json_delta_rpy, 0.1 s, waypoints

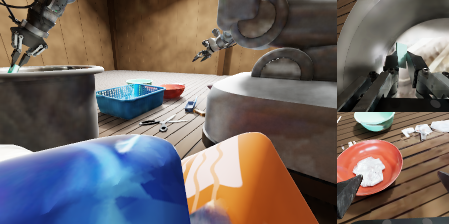R 382 -437 292, 80 -15 -58, -19 -98 -1, 101. L 565 538 299, 38 47 -80, 11 -88 -47, 13. Camera -153 670 330, 55 -76 -35, -81 -59 0

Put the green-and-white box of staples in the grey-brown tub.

{"right": {"position": {"x": 0.7, "y": -0.5, "z": -0.5}, "rotation": {"roll": 0.0, "pitch": -0.1, "yaw": -0.1}}, "left": {"position": {"x": 4.2, "y": 23.3, "z": -29.8}, "rotation": {"roll": -0.3, "pitch": 0.7, "yaw": -0.5}, "grip": 0.10}}
